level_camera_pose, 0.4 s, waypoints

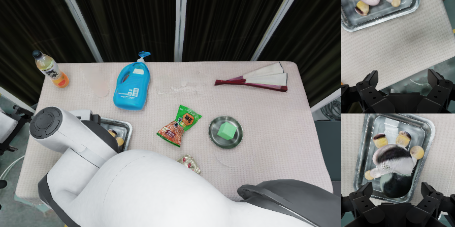R -237 728 141, 1 100 1, 100 -1 8, 85. L -467 680 187, 0 100 0, -44 0 -90, 85. Camera 849, 1 93 36, 100 -1 0
R441682285501600501600499508085 L383670297500600500456500410085

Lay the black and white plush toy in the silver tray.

R441669285500600500600500507085
